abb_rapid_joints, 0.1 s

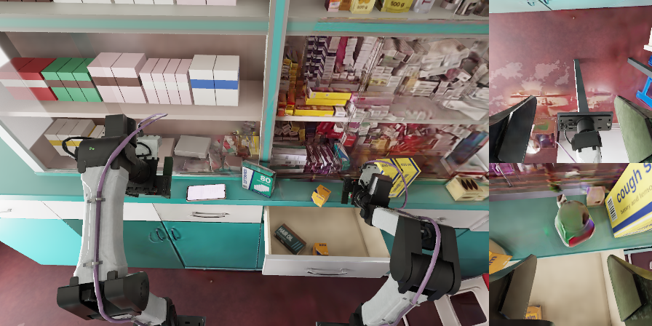R joints -12 101 52 18 -4 -7, 457 -365 284, 84 -12 -52, -10 -99 6, 81. L joints 12 87 110 -88 6 11, 276 314 510, 44 -2 -90, -2 -100 1, 87. Camera -100 46 1067, 67 3 -75, 4 -100 0
T_ROB_R: MoveAbsJ [-12.4,101.2,51.9,17.8,-4.2,-7.0], vmax, fine, tool0;
T_ROB_R: g_MoveTo 80.9;
T_ROB_L: MoveAbsJ [11.6,86.6,109.7,-87.7,6.0,10.8], vmax, fine, tool0;
T_ROB_L: g_MoveTo 87.0;

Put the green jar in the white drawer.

T_ROB_R: MoveAbsJ [-11.8,105.7,53.9,21.0,-2.4,-5.8], vmax, fine, tool0;
T_ROB_R: g_MoveTo 79.5;
